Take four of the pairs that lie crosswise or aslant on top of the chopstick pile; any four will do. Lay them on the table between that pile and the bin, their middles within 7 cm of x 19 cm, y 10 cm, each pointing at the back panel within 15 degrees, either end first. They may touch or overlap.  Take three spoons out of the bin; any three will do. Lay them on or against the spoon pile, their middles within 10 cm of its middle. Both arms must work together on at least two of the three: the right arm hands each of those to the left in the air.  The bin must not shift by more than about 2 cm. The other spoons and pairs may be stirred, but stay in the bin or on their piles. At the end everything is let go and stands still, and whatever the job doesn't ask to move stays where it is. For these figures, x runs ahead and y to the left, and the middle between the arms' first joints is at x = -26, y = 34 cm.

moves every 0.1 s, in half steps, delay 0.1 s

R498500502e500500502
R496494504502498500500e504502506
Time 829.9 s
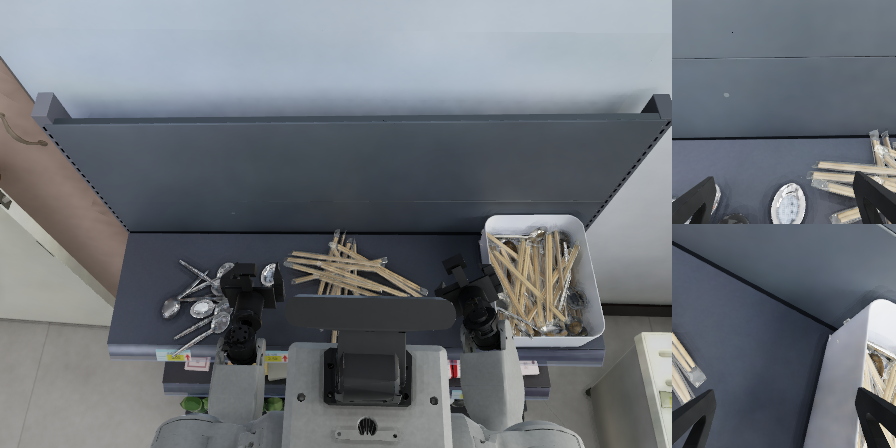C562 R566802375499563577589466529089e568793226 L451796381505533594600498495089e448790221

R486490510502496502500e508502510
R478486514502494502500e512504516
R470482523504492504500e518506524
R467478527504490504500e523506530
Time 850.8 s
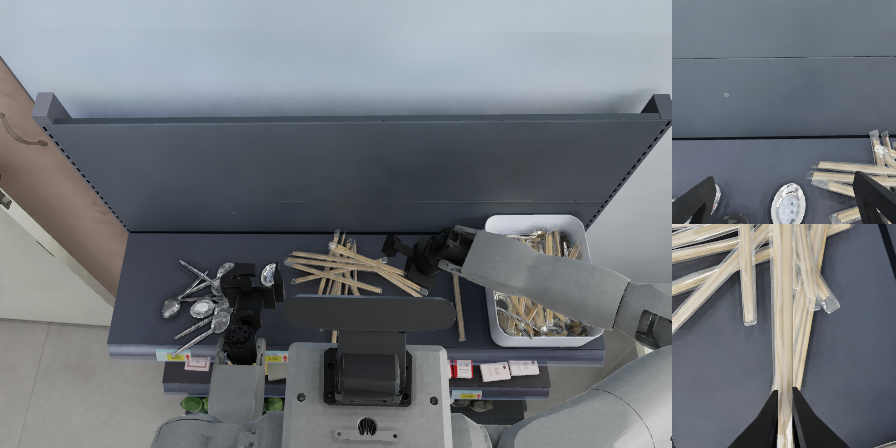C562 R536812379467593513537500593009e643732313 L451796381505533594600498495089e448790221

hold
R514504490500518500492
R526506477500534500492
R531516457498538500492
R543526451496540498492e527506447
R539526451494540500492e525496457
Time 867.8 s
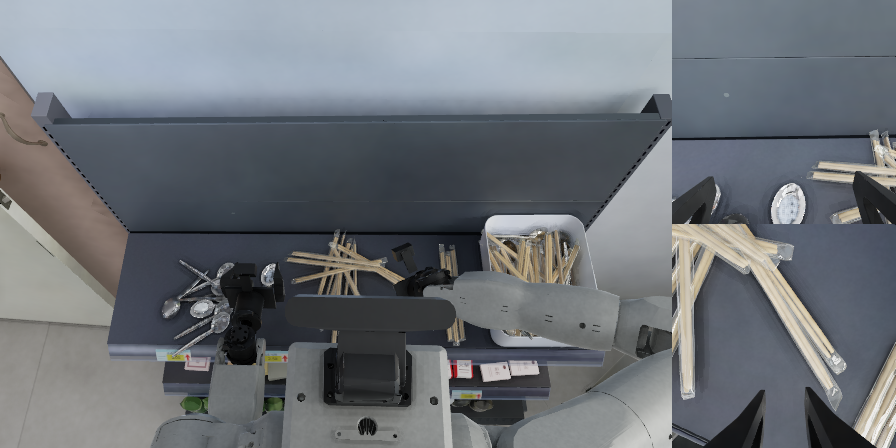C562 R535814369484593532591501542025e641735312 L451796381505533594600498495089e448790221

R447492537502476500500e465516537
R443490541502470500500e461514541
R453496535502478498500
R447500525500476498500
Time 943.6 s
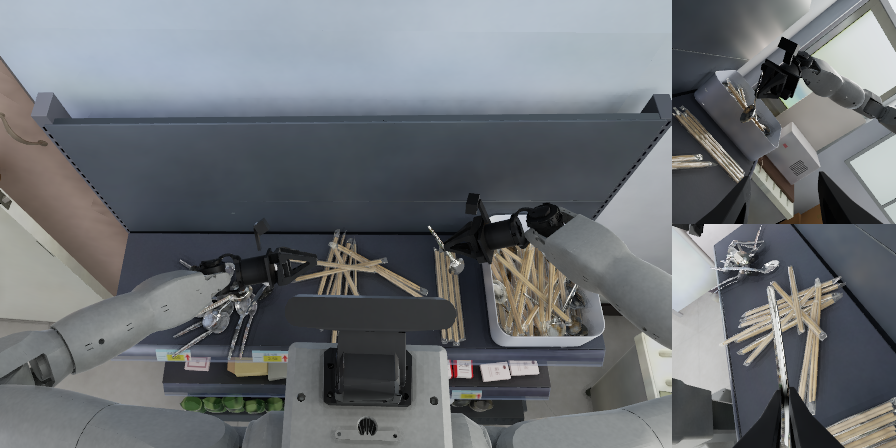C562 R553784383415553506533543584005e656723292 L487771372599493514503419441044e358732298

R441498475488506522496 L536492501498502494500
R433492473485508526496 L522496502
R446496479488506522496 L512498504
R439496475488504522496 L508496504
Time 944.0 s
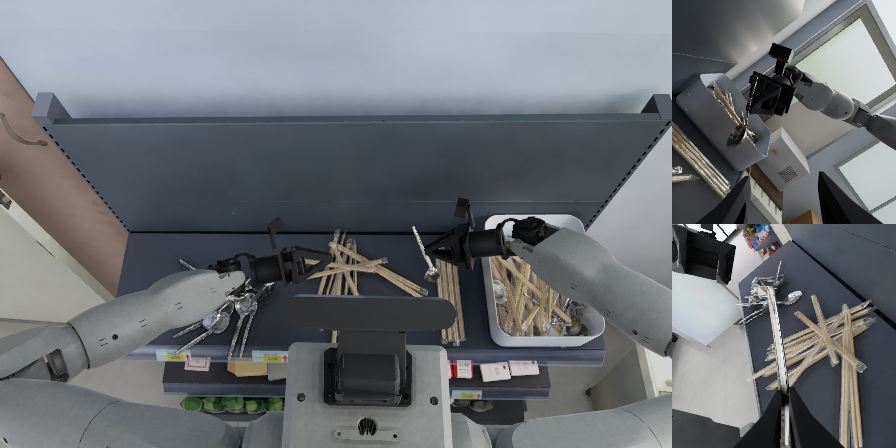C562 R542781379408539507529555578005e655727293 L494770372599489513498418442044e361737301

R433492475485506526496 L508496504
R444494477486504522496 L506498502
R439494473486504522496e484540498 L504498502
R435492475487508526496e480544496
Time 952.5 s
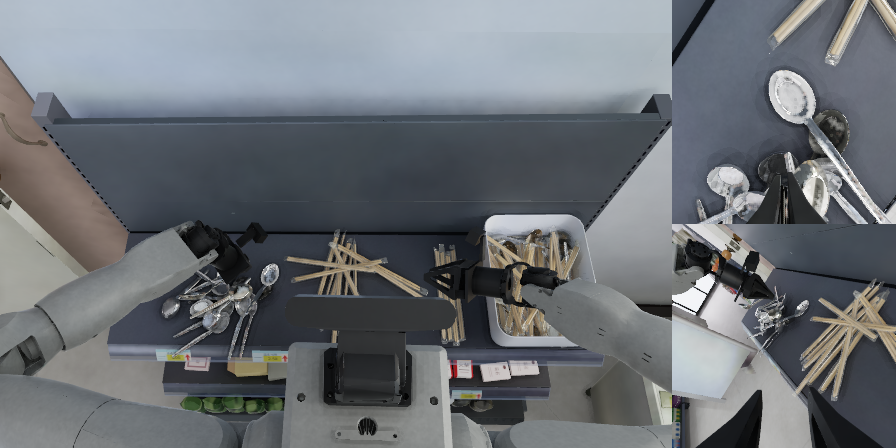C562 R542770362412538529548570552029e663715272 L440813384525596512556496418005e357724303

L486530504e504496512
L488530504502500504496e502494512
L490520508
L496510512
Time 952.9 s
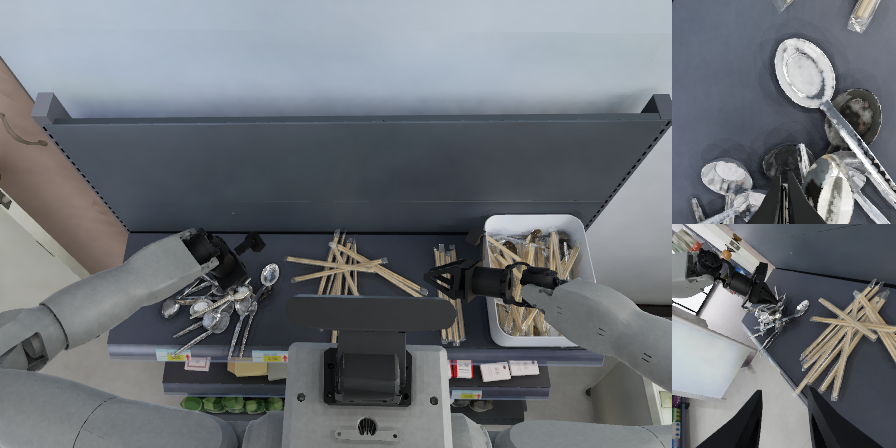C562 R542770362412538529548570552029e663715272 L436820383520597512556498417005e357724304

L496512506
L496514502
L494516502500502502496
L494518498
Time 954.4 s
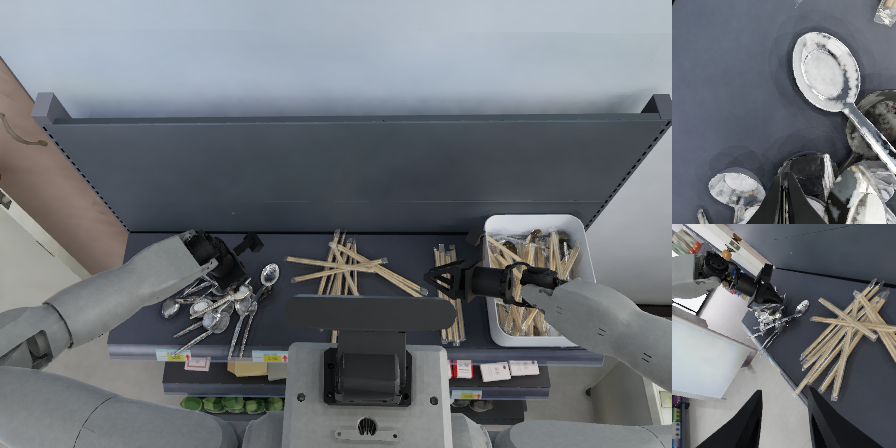C562 R542770362412538529548570552029e663715272 L435824385519597513556500417005e358725305

L500500500500500502520
L500500500500500500515
hold
hold
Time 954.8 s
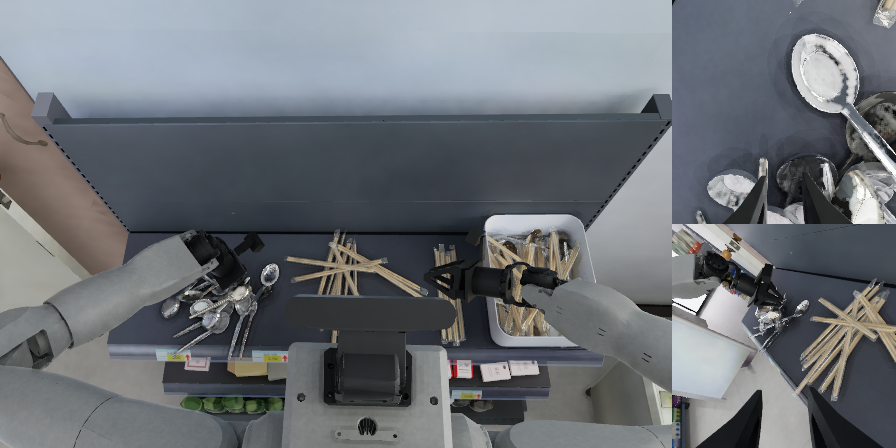C562 R542770362412538529548570552029e663715272 L435824385519597513556500417023e358725305

hold
hold
L500476498
L502454498502500498500
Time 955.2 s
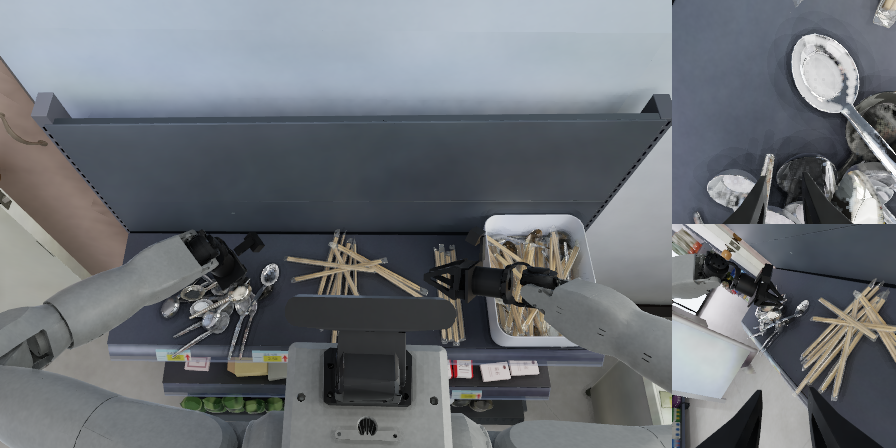C562 R542770362412538529548570552029e663715272 L435824385519597513556500417023e358725305

L518424490508500488500
L526400489516498482500
L530396483518498478500
L529402475516498478500
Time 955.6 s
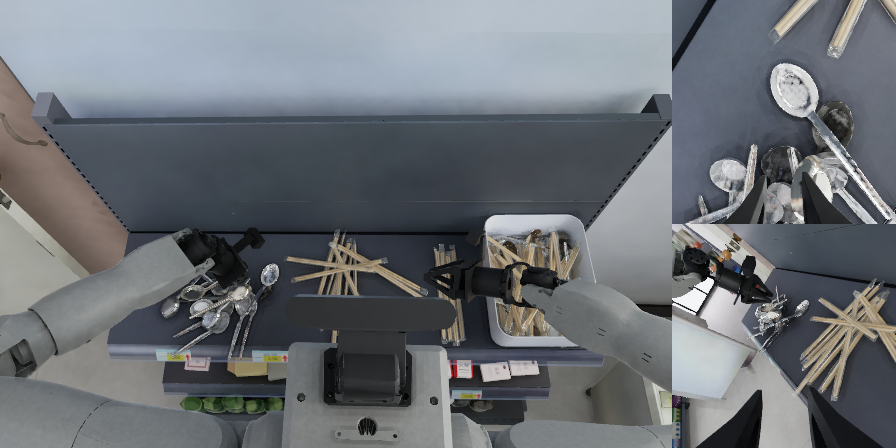C562 R542770362412538529548570552029e663715272 L440809382528594518555500417023e355720300

L514442486510500488500
L500480494
L494498506
hold
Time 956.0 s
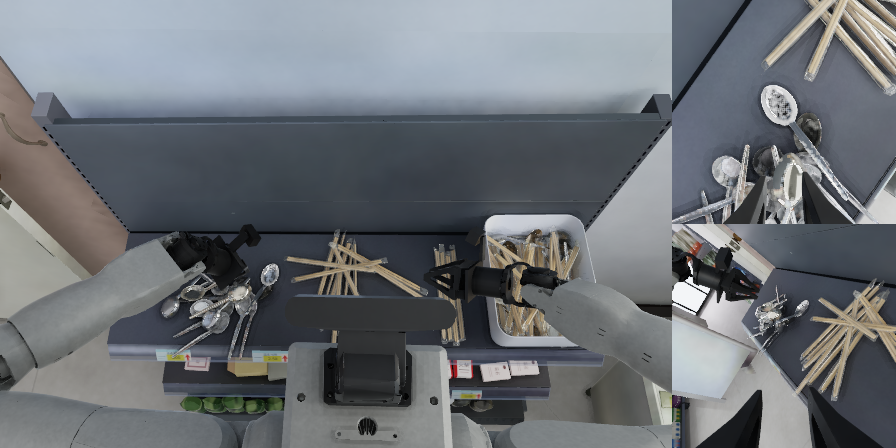C562 R542770362412538529548570552029e663715272 L442799379535591523556500417023e351715294

L502498502
hold
hold
hold
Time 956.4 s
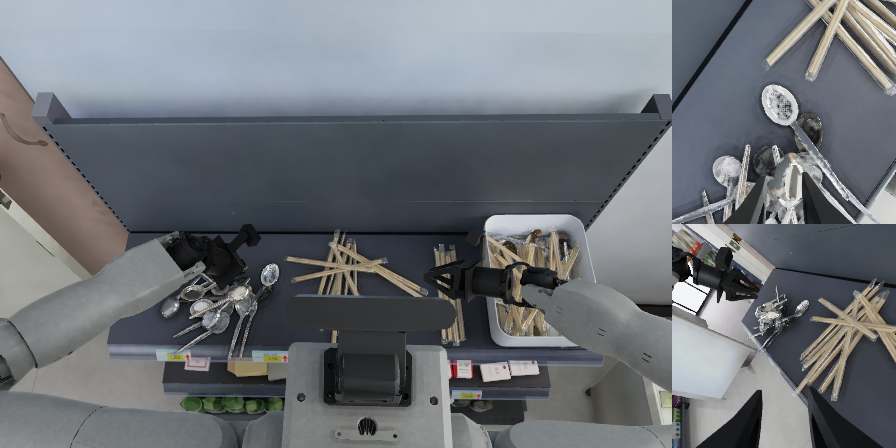C562 R542770362412538529548570552029e663715272 L442799380535591524556500417023e351715294

hold
hold
hold
hold
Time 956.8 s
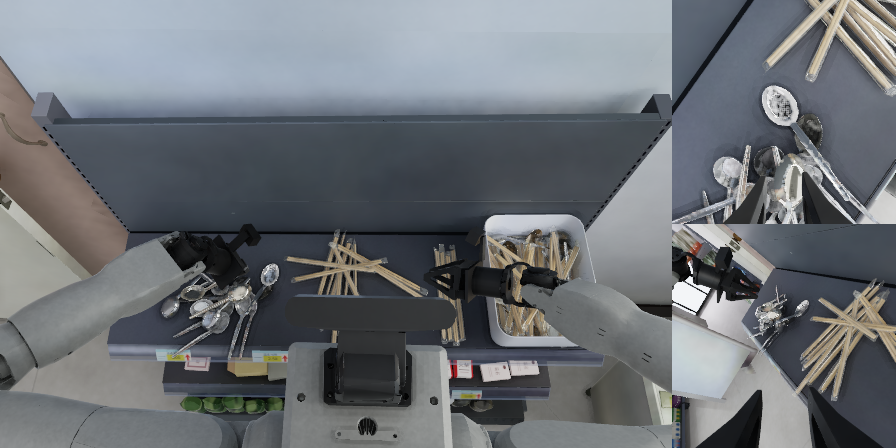C562 R542770362412538529548570552029e663715272 L442799380535591524556500417023e351715294

hold
hold
hold
hold
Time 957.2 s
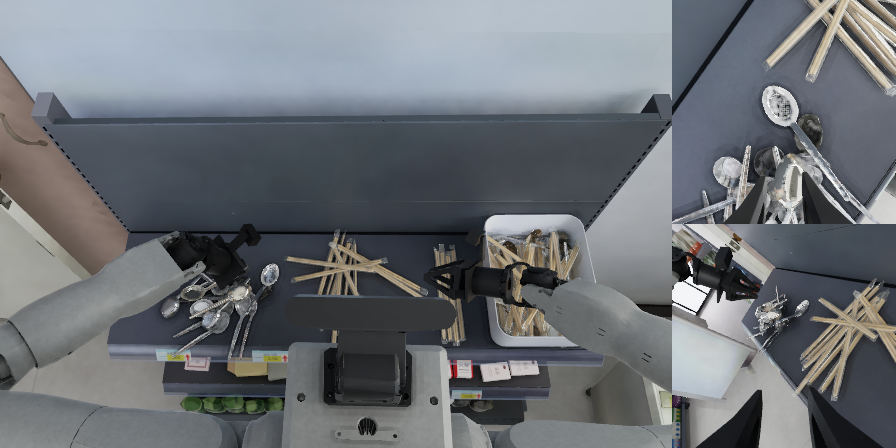C562 R542770362412538529548570552029e663715272 L442799380535591524556500417023e351715294

done
